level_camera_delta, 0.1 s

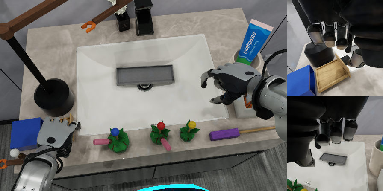R 148 496 248, -32 95 -6, 37 6 -93, 32, tips -11 -75 149, -12 -121 147, 6 -80 107, 19 -83 99, 33 -86 91. L -186 599 178, -5 98 20, 17 -19 97, 23, tips -5 76 146, -8 113 144, 7 78 106, 19 80 98, 33 85 91. Camera 669, 0 90 44, 100 0 0

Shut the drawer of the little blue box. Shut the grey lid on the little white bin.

R572493520496515507504t500499500i500501500 L496511531466473492504t500500500i500499500r500500500l500500500
